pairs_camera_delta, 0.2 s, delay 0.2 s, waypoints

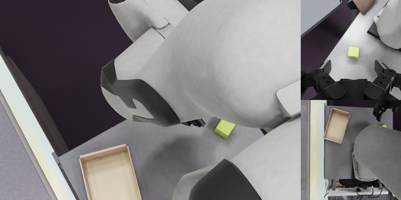R 116 5 895, 45 51 73, -48 83 -28, 85. Camera 960, 0 -29 -96

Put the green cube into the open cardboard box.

position x=+12 y=+16 z=+24 rotation rx=-0.4 ry=+2.7 rz=+1.8
